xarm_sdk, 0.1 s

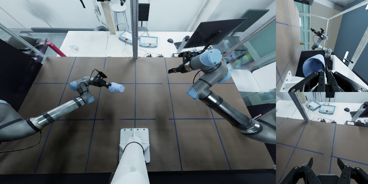R 585 -344 255, 38 14 -92, 20 -98 -6, 88. L 464 187 257, -34 -87 35, 12 33 94, 5. Camera 191 -23 818, 35 -2 -94, -2 -100 1
right.set_servo_cartesian([585.2, -344.2, 254.7, -176.0, -23.5, 9.9])
right.set_gripper_position(849)
left.set_servo_cartesian([463.7, 186.9, 256.6, 69.5, -0.4, -21.3])
left.set_gripper_position(46)

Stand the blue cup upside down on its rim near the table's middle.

right.set_servo_cartesian([566.7, -212.6, 242.5, -161.8, -27.8, 3.1])
left.set_servo_cartesian([463.9, 187.0, 256.7, 69.5, -0.4, -21.3])
left.set_gripper_position(0)
